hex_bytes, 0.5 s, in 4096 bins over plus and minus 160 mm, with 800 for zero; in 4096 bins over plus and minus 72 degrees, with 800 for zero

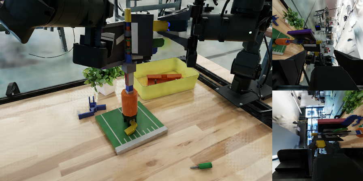R 59 130 463, -99 1 15, 1 100 -4, 23. L -43 83 389, 29 27 92, 14 -96 24, 76. Camera 452, 0 55 83, 100 0 0

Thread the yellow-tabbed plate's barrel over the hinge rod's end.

8078698058018007FCFFF800800800800800800090
